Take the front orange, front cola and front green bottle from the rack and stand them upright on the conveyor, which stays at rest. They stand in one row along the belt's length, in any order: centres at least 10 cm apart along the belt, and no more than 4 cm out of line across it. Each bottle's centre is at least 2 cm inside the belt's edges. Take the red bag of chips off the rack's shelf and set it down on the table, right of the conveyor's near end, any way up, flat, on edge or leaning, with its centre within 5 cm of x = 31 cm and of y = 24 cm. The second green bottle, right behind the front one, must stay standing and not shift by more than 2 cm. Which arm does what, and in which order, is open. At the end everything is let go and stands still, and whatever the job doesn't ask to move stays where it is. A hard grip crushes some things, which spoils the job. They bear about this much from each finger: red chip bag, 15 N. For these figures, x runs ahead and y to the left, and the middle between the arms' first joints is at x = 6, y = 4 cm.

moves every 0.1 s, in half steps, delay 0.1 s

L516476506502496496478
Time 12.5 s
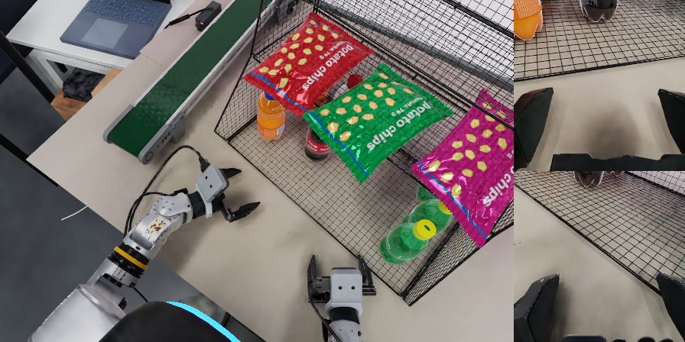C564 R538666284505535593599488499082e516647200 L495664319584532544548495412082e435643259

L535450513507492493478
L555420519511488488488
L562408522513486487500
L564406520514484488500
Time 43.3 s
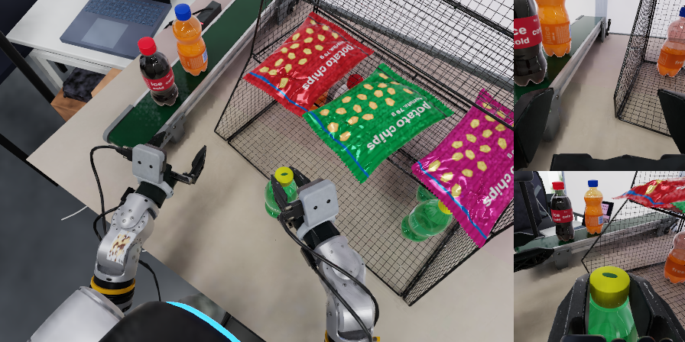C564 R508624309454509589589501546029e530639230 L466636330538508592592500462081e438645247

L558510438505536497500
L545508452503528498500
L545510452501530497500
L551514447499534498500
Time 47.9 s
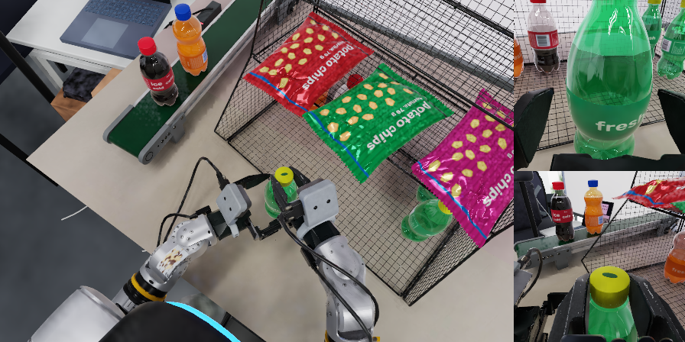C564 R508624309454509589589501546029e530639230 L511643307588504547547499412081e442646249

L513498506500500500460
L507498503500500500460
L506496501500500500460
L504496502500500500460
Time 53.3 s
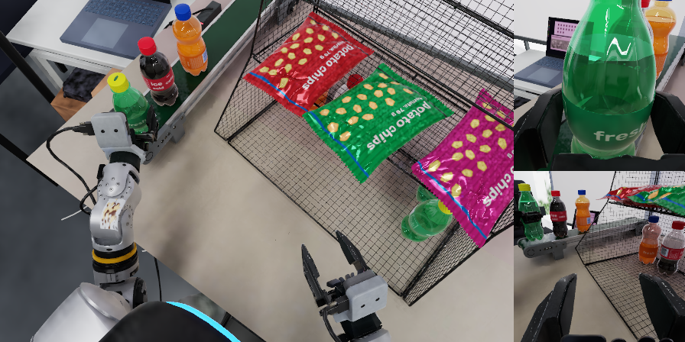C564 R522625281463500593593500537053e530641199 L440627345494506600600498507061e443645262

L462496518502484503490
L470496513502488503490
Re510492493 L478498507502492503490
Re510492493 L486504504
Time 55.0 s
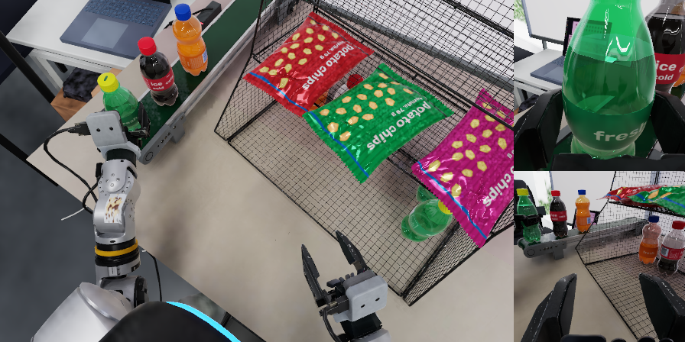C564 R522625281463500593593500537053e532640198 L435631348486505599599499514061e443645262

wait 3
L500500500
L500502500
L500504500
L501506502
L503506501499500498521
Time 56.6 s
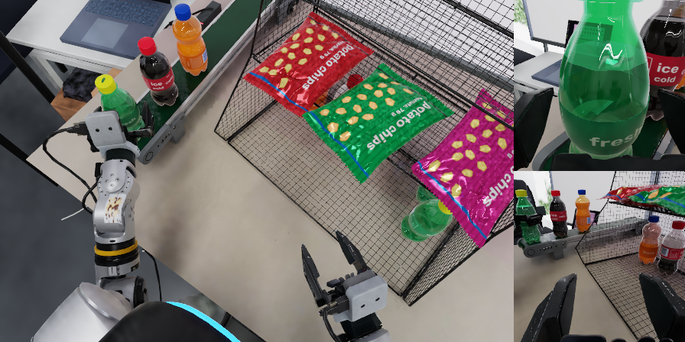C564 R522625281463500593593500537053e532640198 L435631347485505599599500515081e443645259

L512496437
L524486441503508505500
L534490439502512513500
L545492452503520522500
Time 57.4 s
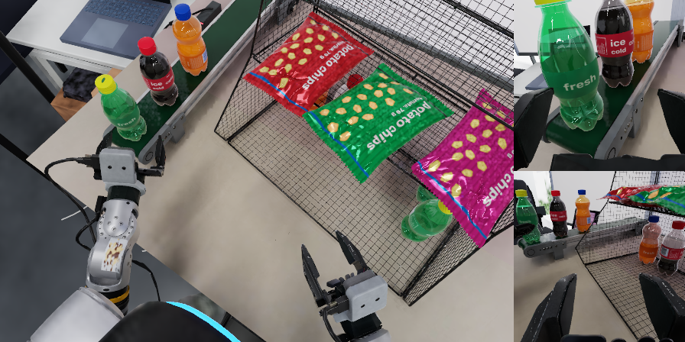C564 R522625281463500593593500537053e532640198 L446630330504503600597522495081e437645245

L552492488502528532500
L554492491502528532500
L552492492503528534500
L547494495506524534486
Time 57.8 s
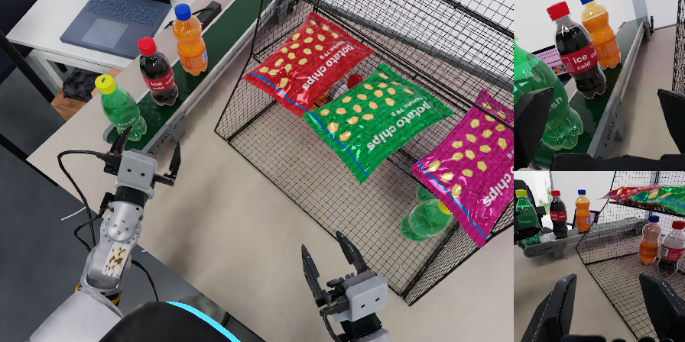C564 R522625281463500593593500537053e532640198 L456628329522503598589541479081e431643247

L542494499510522534486
L542492501515520533492
L538490504517520534500
L539490505519520533500
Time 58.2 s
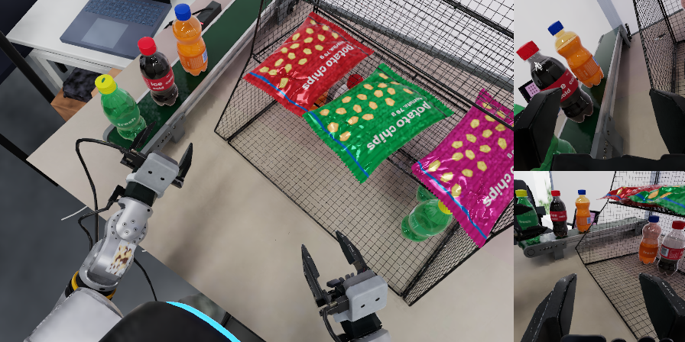C564 R522625281463500593593500537053e532640198 L464626329535501594575560471068e426640251

L540486507521520532500
L543484510521520532500
L542482513519520533500
L540482514519520533500
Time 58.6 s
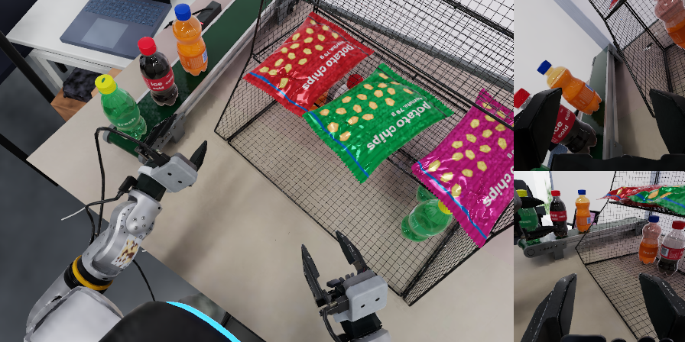C564 R522625281463500593593500537053e532640198 L473622330549498587557576470068e423636257

L539484515519520533500
L539484515521520532500
L539484515522518533500
L539482515522518533500
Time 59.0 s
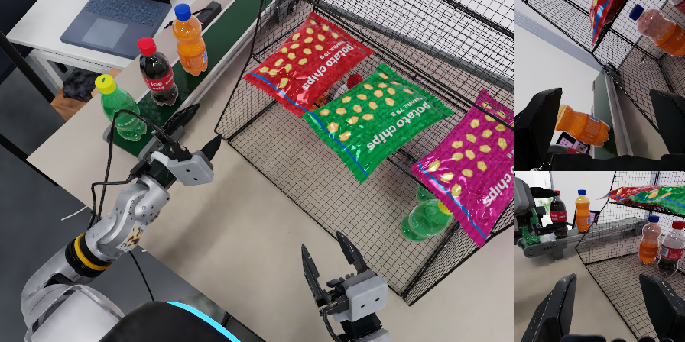C564 R522625281463500593593500537053e532640198 L481619332561499579537589473068e422632266

L539482515521518532500
L539482515519518533500
L535482517520518530500
L522486515514510522500
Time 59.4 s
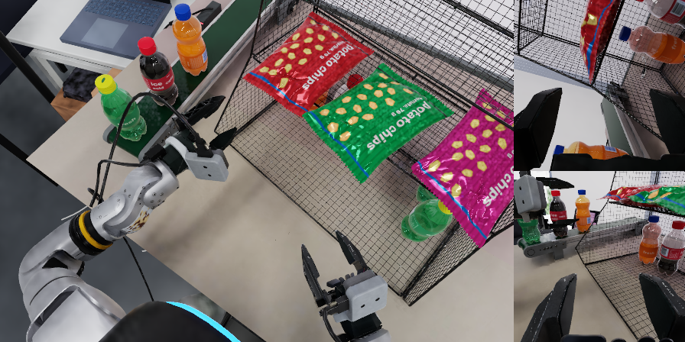C564 R522625281463500593593500537053e532640198 L490616333572503570515597481068e422627273

L515490516511508517500
L514486515513508516500
L514484515513508516500
L512486514510506512500
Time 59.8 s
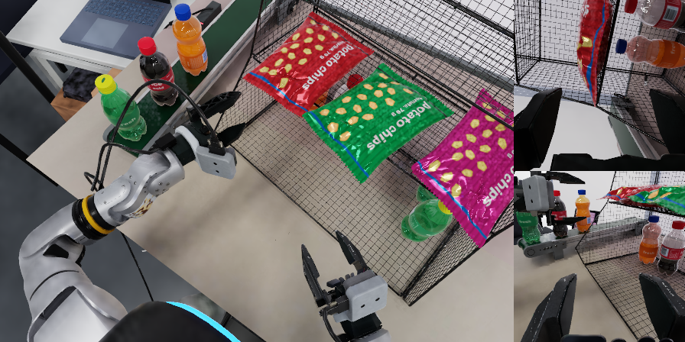C564 R522625281463500593593500537053e532640198 L494615334576507564503599486068e423623278

L504486514507502507500
L503486515509500506500
L504484514510502508500
L507482514511502510500
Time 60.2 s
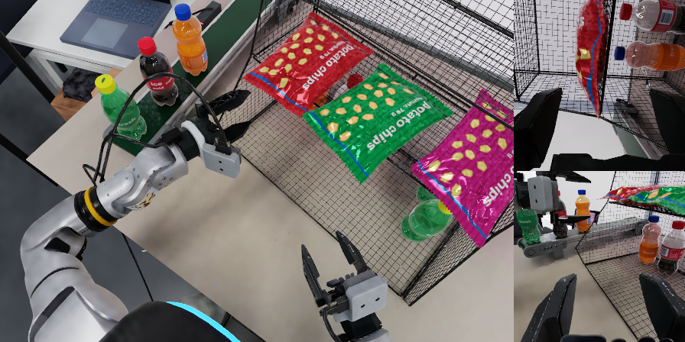C564 R522625281463500593593500537053e532640198 L497615334578509561497599489068e424621280

L504482514508502509500
L500484514508500504500
L494486513
L492486513
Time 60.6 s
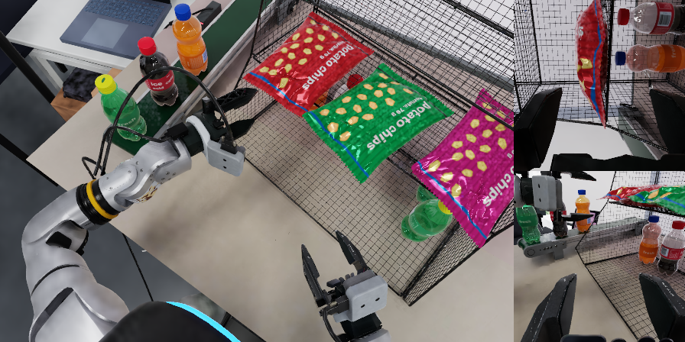C564 R522625281463500593593500537053e532640198 L499615334580512559492599492068e425620282

L492484513503496498500
L492484513503496498500
L492484513503496498500
L492484510502496496500
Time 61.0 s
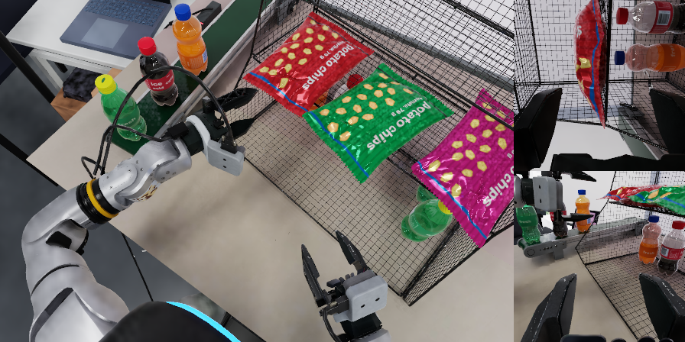C564 R522625281463500593593500537053e532640198 L498614335580511559492599492068e425620282

L494488506
L498494504
hold
hold
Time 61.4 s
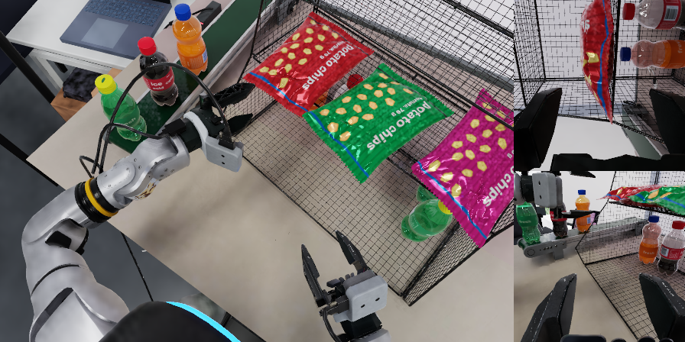C564 R522625281463500593593500537053e532640198 L498612336579510561493600493068e426620283

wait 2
L522502515
L541504530
L553512541
L552526543499500506500
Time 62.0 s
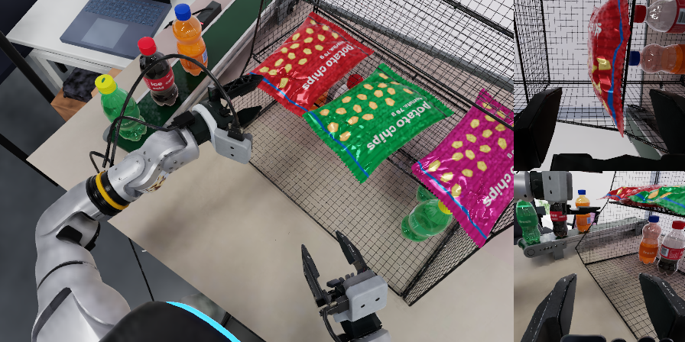C564 R522625281463500593593500537053e532640198 L503611340579507561496600494068e431620286

L535524527499500506500
L530520524
L530512521
L530508521
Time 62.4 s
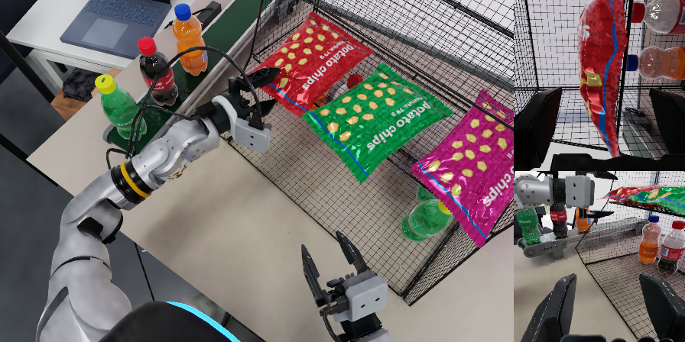C564 R522625281463500593593500537053e532640198 L510613345579509561494600493068e437621289

L517510511502500503495
L507506503502500503495
L505500497501502502492
L505498497501502502492
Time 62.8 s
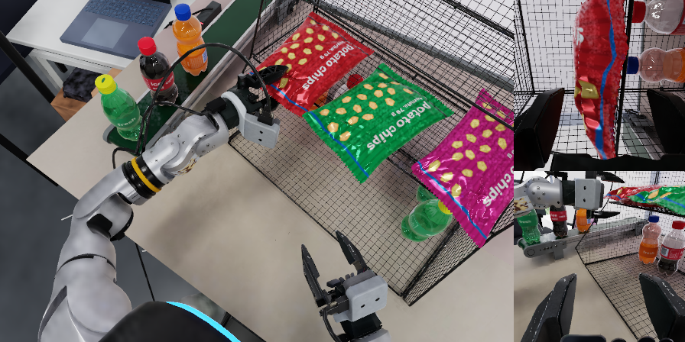C564 R522625281463500593593500537053e532640198 L511615347578510561493599493063e440620290

L505498497502502499492
L505496497502502499492
L503496498502502499492
L503498498501500502492
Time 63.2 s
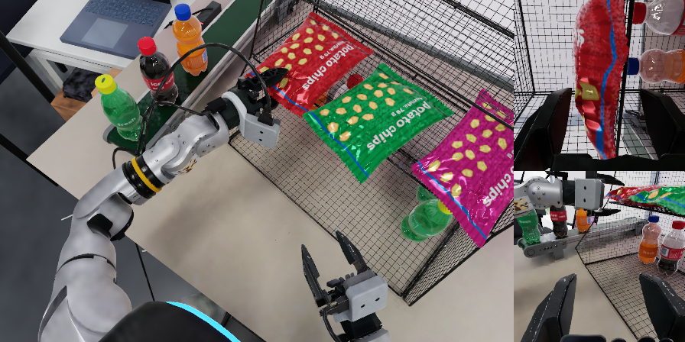C564 R522625281463500593593500537053e532640198 L512614347579510561493600493051e440620290

L502500499500500500492
L500500500500500500492
L502498499500500500492
L500498500500500500492
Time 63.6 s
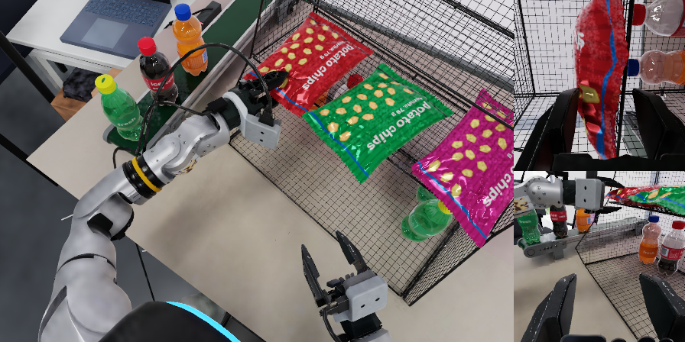C564 R522625281463500593593500537053e532640198 L512614347579510561493600493038e441620291

L500500500500500500492
L502500499500500500492
L500500500500500500492
L499502498500500500492
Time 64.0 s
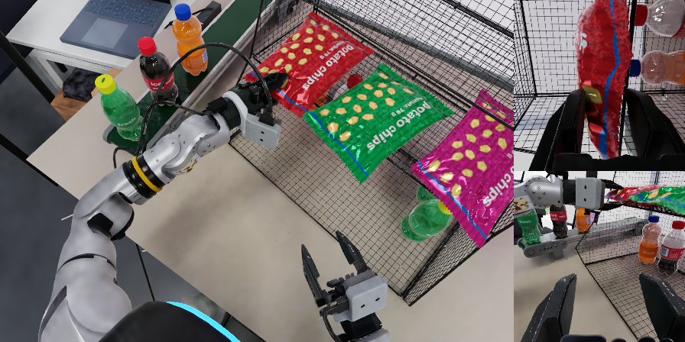C564 R522625281463500593593500537053e532640198 L512614347579509561493600494027e441620291

L499504498498500501492
L498506501498500501492
L498506501498500501492
L498506501498500501492
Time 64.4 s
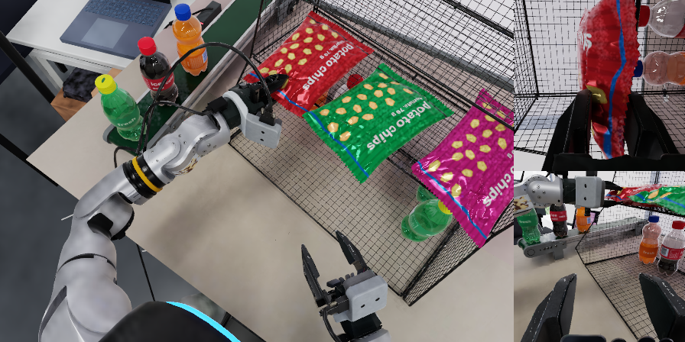C564 R522625281463500593593500537053e532640198 L512613347579509560494600494019e441620291

L498506501498500501492
L498506501498500501492
L498504501498500501495
L498504501498500501495
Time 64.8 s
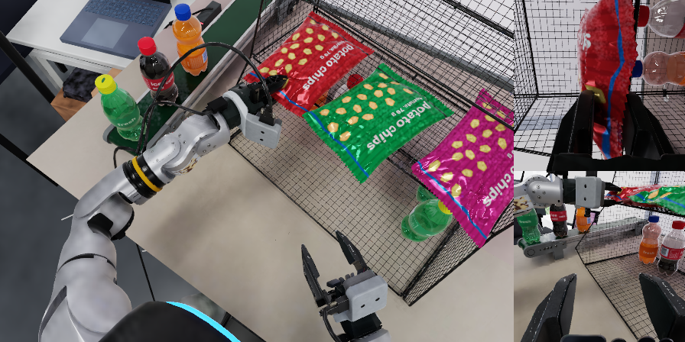C564 R522625281463500593593500537053e532640198 L512613347579509560494600494017e440620291

L488482500498498501506
L477460501
L482462498
L492470498
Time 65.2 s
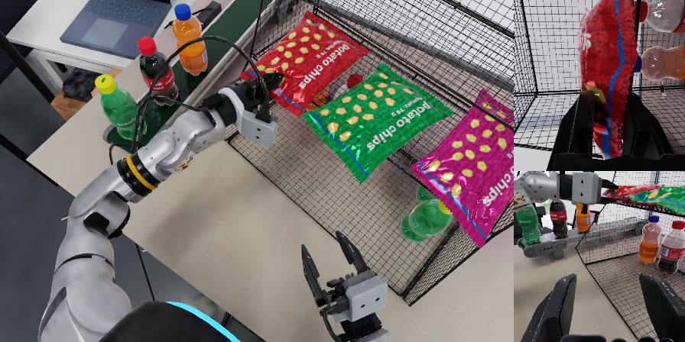C564 R522625281463500593593500537053e532640198 L509612347578513561490599492017e439619291

L502476496504502492500
L502478499506502494500
L502478499506502494500
L502478499506502494500
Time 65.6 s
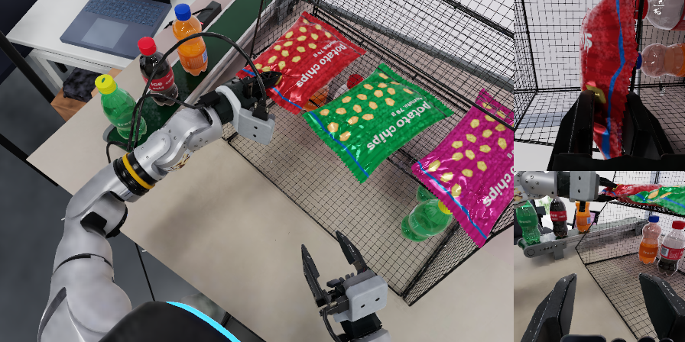C564 R522625281463500593593500537053e532640198 L509611347578513561490599492017e439619291

L500480500504500495500
L502484499
L502490499
L502494499
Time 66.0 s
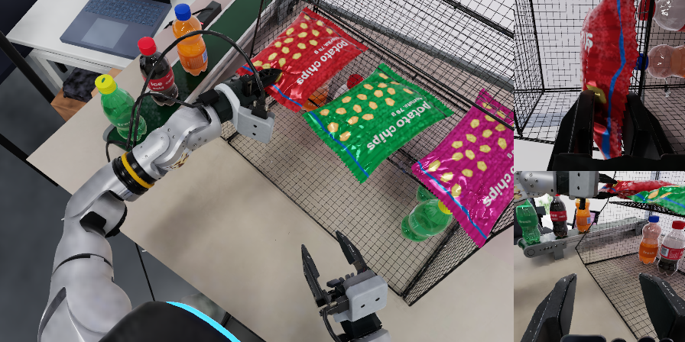C564 R522625281463500593593500537053e532640198 L509609346579510561492599493017e438618291

hold
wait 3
L479500478
L456500459
L452498452501500497500
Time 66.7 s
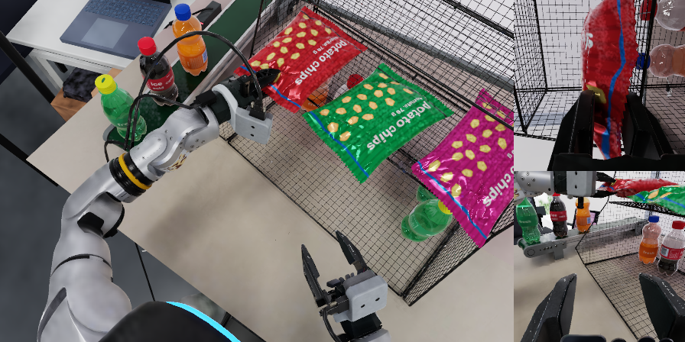C564 R522625281463500593593500537053e532640198 L507609345579510561492599494017e436618290

L452494448
L448494446502502496500
L441494443
L460490457504502495500
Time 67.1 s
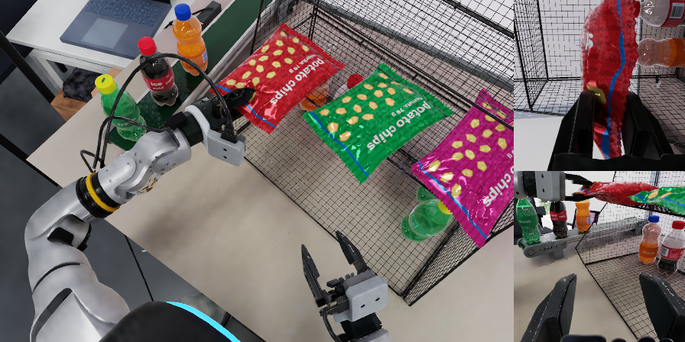C564 R522625281463500593593500537053e532640198 L497610336579510561492599493016e425619282

L457490456504500495500
L450496454
L439504444502500499500
L458492458505502497500
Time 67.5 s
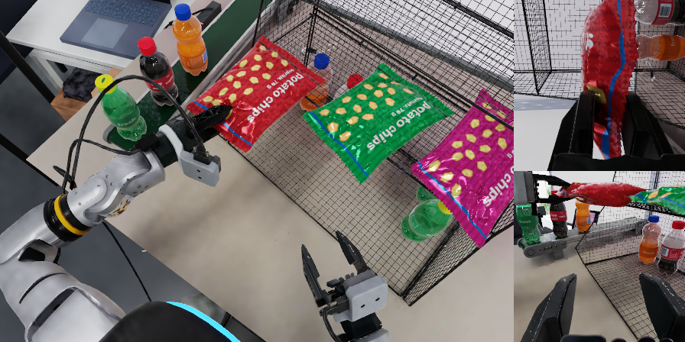C564 R522625281463500593593500537053e532640198 L488611328578509562494600494016e416618273

L464512464503504498500
L464538466500504500500
L455564460496504505500
L470544469499504506500
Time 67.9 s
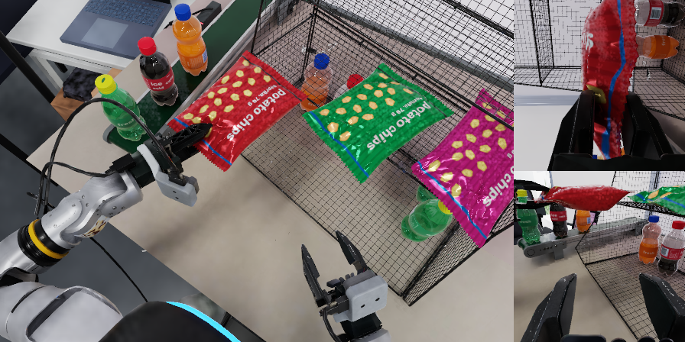C564 R522625281463500593593500537053e532640198 L480615320580507560496600494016e411619262

L472550475498506508500
L470564476496506508500
L464586474492504510500
L473568477493504507500
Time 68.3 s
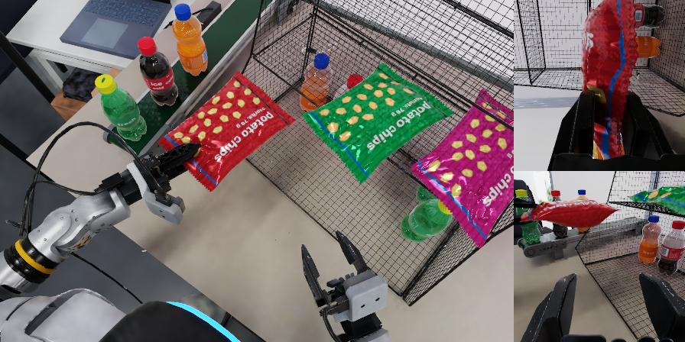C564 R522625281463500593593500537053e532640198 L476621317581509558493600495016e409619255

L472572473492506510500
L466578470490508511500
L460590464487508513500
L469572470488506510500
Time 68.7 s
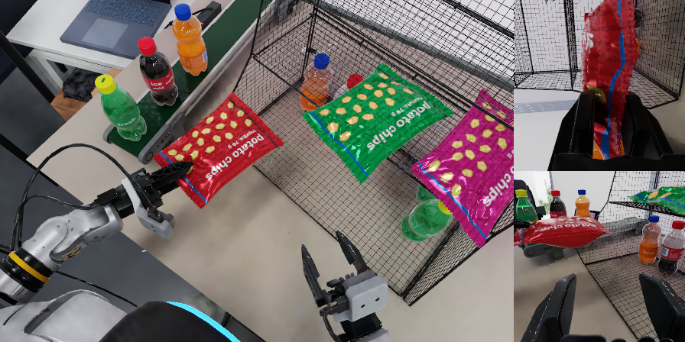C564 R522625281463500593593500537053e532640198 L471631313583512555488599495016e408619251

L466570467489506512500
L460574461487508513500
L455582458484510515500
L464568464484508513500
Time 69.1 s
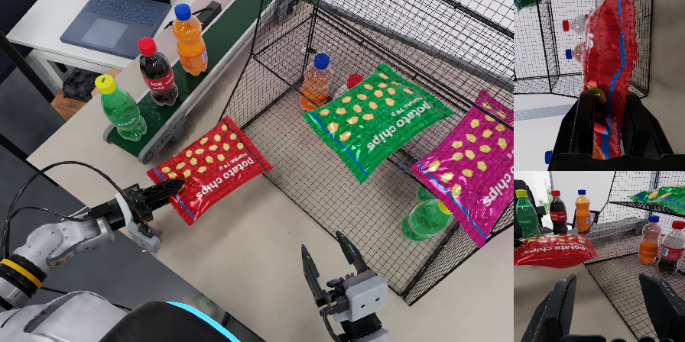C564 R522625281463500593593500537053e532640198 L465642308585520549481598493016e408618249

L469562468487506513500
L474556472488504510500
L475554473488504510500
L478548474487502509500
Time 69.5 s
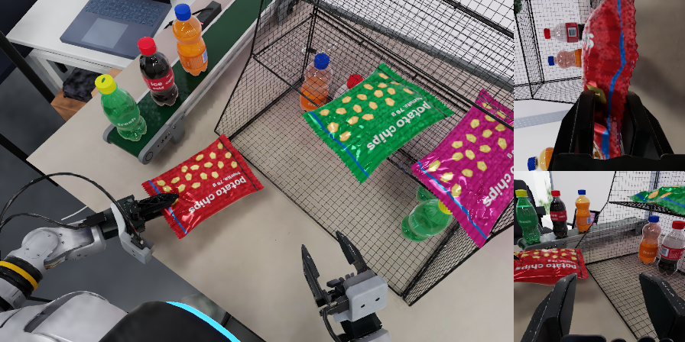C564 R522625281463500593593500537053e532640198 L462650305585526546476597491016e407617248

L483534478490500507500
L486532483492500505500
L490532485491500504500
L490536485491498504500
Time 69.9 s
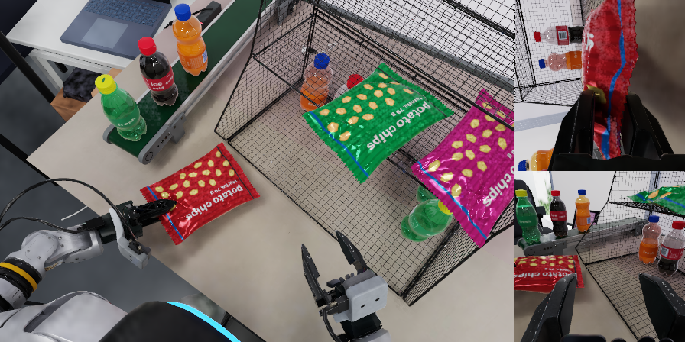C564 R522625281463500593593500537053e532640198 L460653304585528544474596490016e408618248

L490534485491498504500
L490536485491498504500
L490534485492498505500
L490528485491498504500
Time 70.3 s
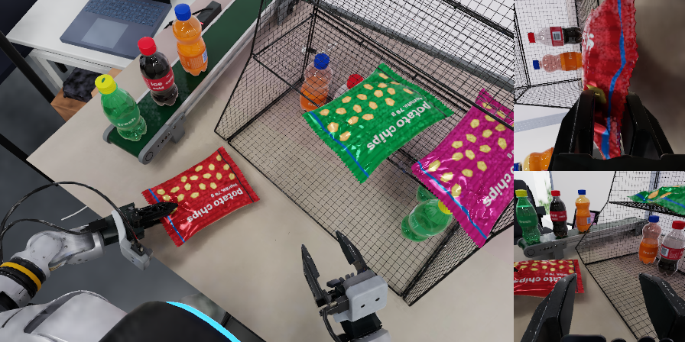C564 R522625281463500593593500537053e532640198 L461655304585528544473596489016e408619249

L491522487492498503500
L491518487492498503500
L491516487492498503500
L491516487492498503500
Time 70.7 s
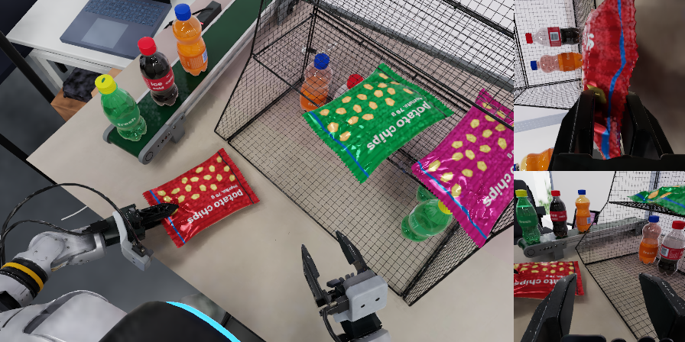C564 R522625281463500593593500537053e532640198 L461656304585529544473596489016e408620249

L491516487492498503500
L492514488492498503500
L493514490493498504500
L496512493495500503500
L497510495
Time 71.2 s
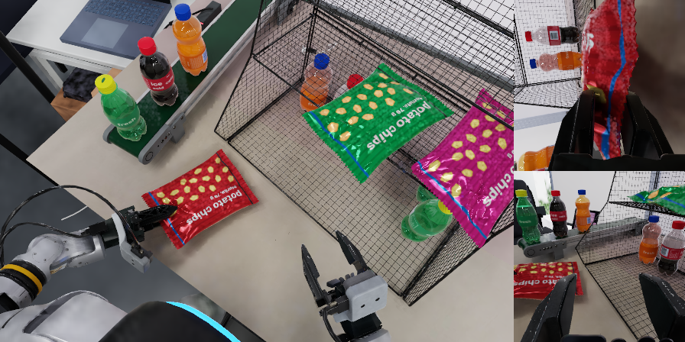C564 R522625281463500593593500537053e532640198 L460657303585528544474596488016e408619248

L497510495
L498508497
L498506497
L499504498
L499504498
hold
L499502498499500503537
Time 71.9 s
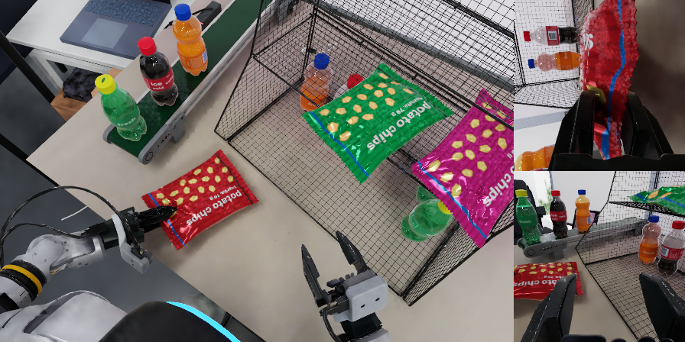C564 R522625281463500593593500537053e532640198 L460657303585529544474596487016e408619248

L499502498499500503537
L504484507504498492524
L508480509506498491506
L505484508504498492500
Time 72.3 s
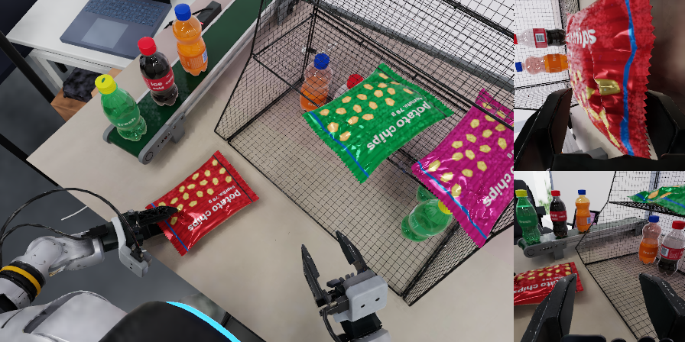C564 R522625281463500593593500537053e532640198 L459660302584534543470594484052e408619248

L504488507
L501494504
L478490493
L462486482
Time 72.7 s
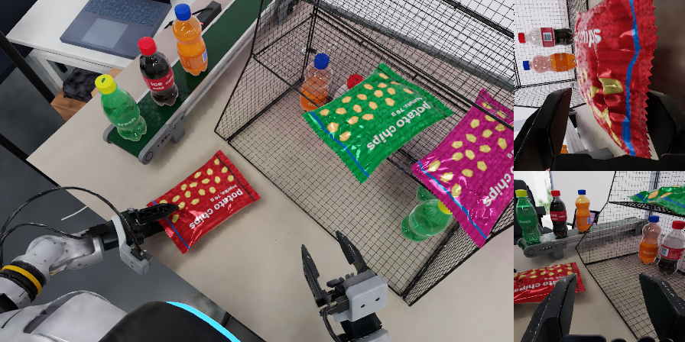C564 R522625281463500593593500537053e532640198 L459658302585530544473595486053e408618248

L454486477
L467490483
L471494485
L474496486
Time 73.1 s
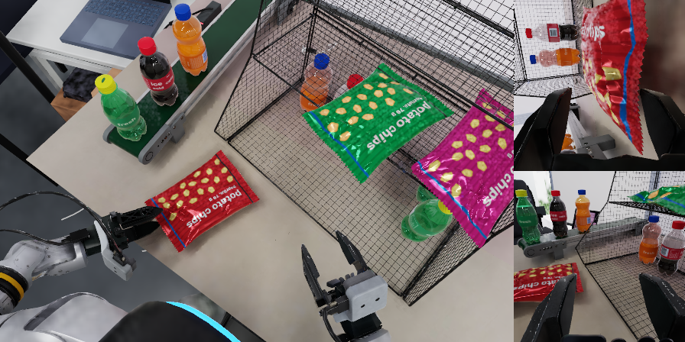C564 R522625281463500593593500537053e532640198 L453655300585529545474596486053e406614246

L474498486
L478498488
L481502489
L481502489
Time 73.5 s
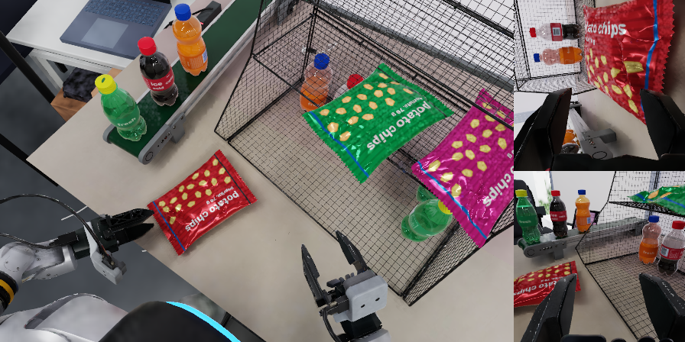C564 R522625281463500593593500537053e532640198 L450653298585529545474596487053e406612244

L480502487
L480502487
L485504491
L489506495
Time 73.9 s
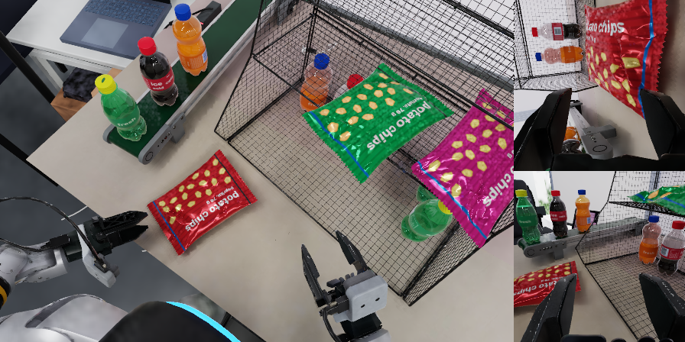C564 R522625281463500593593500537053e532640198 L447653297585529544474596487053e405611244

L492508496
L494508494
L494508494
L494508494
L495506496
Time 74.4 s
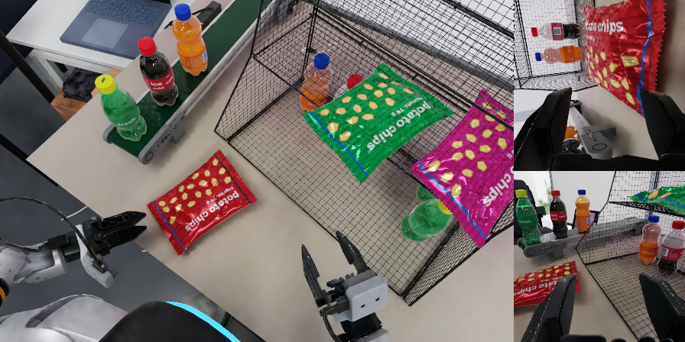C564 R522625281463500593593500537053e532640198 L447653296585530544473595487053e405610244

L496504498
hold
hold
hold
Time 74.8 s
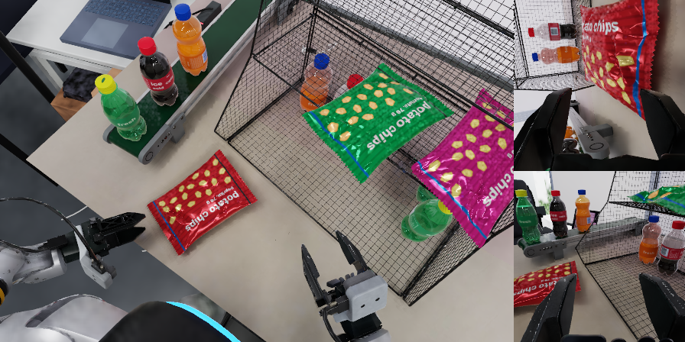C564 R522625281463500593593500537053e532640198 L446653296584531544473595486053e405610244

hold
hold
hold
hold
